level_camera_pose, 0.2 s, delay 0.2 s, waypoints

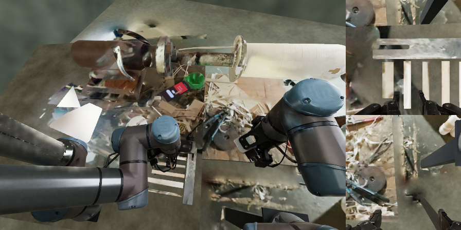R 233 555 158, 0 100 0, -15 0 -99, 88. L -51 701 170, -1 100 0, -15 0 -99, 31. Camera 1053, -7 88 47, 100 8 0
R558639289500600500485500401088 L487675292499600500485500401031

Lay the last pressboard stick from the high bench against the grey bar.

R558639289500600500484500401087 L472648285500600500484500401080
